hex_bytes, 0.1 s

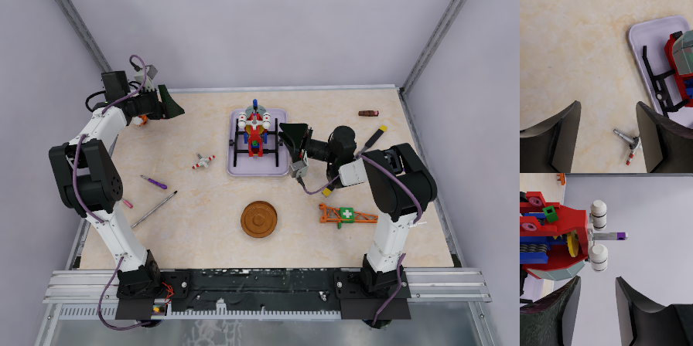R 51 687 529, -96 -1 29, 2 -100 1, 38. L -302 705 641, 54 50 68, 84 -40 -37, 59. Camera 855, -2 87 49, 100 2 0

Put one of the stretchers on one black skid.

80080080080080080090B7F777980982B80484752D
